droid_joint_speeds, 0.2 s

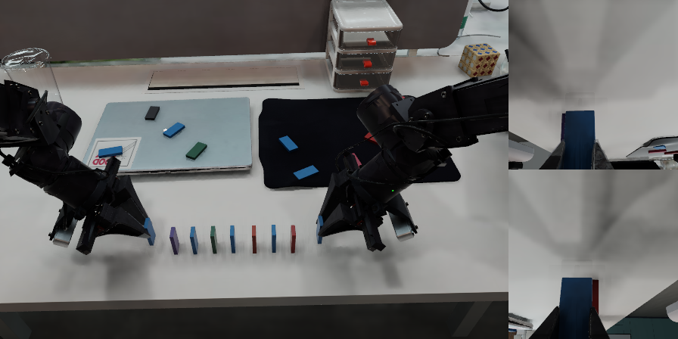R joints 23 97 57 -31 -30 120, 284 -80 47, 3 58 -82, -100 4 -1, 20. L joints -1 101 61 -49 36 -87, 302 196 48, -1 -59 -81, 100 -5 2, 19. Camera -100 35 520, 74 -2 -68, -5 -100 -3

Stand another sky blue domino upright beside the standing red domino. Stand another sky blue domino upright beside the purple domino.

[0.01, 0.01, -0.02, 0.05, 0.00, 0.05, 1.00, 0.00, 0.01, 0.00, 0.02, 0.00, -0.03, 1.00]
